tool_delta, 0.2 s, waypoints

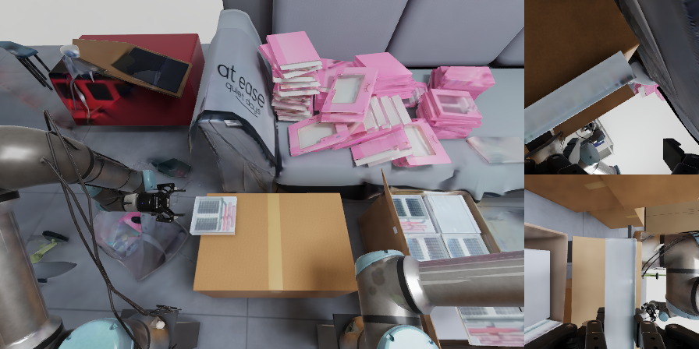R 673 700 24, -93 38 0, -38 -93 0, 30. L -304 795 373, 100 0 -2, 2 -52 86, 87. Camera 778, -1 85 53, 100 1 0

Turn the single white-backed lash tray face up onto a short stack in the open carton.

R500500500500500500470 L502489487500500497501
